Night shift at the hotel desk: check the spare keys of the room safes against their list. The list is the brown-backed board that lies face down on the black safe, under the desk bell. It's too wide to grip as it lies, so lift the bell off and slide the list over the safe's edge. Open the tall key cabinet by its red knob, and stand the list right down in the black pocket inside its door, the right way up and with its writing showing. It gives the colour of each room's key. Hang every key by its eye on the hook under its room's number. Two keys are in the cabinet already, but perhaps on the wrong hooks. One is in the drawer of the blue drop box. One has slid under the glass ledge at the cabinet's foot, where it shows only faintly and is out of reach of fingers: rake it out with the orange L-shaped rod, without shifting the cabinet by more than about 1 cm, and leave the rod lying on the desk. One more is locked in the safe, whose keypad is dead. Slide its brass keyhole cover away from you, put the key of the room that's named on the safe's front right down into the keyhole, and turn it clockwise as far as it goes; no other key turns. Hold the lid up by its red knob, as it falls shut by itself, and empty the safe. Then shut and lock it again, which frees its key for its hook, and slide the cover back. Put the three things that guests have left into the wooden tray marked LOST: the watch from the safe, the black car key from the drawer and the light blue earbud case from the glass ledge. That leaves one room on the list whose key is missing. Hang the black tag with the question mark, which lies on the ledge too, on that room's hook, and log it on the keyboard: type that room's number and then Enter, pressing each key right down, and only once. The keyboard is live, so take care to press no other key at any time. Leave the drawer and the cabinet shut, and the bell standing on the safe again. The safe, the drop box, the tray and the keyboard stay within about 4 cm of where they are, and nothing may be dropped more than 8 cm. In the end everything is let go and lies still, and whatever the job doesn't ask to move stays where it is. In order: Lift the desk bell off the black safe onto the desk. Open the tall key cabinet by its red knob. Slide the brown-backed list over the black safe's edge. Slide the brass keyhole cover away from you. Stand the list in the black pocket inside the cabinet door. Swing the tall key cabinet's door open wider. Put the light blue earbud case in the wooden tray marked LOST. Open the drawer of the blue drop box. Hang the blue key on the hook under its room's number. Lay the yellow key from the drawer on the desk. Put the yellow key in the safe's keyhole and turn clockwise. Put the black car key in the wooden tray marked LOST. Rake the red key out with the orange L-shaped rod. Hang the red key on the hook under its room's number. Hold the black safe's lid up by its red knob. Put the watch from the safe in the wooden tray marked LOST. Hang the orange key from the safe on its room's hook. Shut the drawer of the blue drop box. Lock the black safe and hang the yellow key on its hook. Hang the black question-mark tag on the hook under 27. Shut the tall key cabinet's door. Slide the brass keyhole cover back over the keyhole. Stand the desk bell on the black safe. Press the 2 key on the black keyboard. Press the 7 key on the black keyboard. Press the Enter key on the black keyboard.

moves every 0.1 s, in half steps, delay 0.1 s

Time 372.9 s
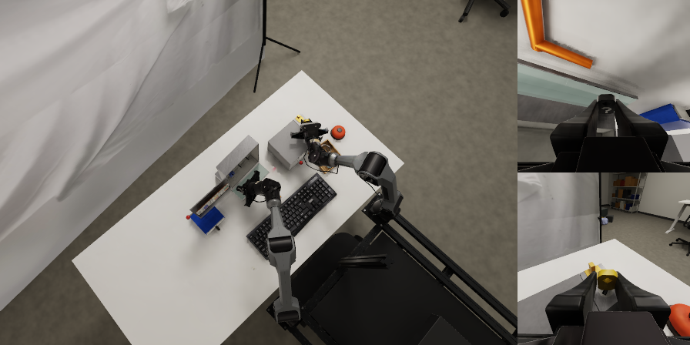C573 R546830409487538592599499514026 L475852333448584515473501404025

L501504499
L500504497
hold
hold
hold
hold
hold
R500500500500500500492
R500500500500500500492
R500500500500500500492
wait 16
R499500499500494500475 L510488492
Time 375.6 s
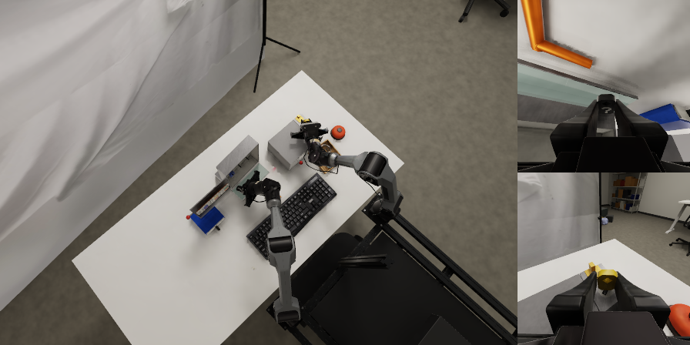C573 R546830409487538592599499514025 L475852333448584515473501404025

R499500499500488500490 L519474485
R497500497500482500490 L536452476501496501490
R498500496497480500490 L548432474506494500490
R498500496497484500490 L542434487507496501490
R497500494497482500490 L529434510521488500490
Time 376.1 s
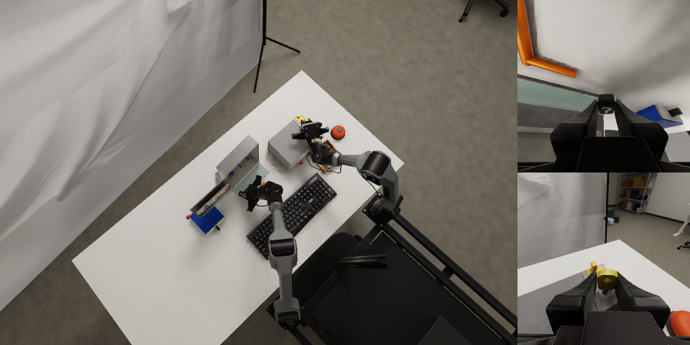C573 R546830409479538590597499523025 L479851326449586510476497403025

R498500493499478501490 L515438525533476500490
R498500493499468501490 L510442531541468499490
R495500493500462500490 L509444535544466499490
R495500493500458500490 L509442538547466499490
R497500492500456500490 L506440541547466499490
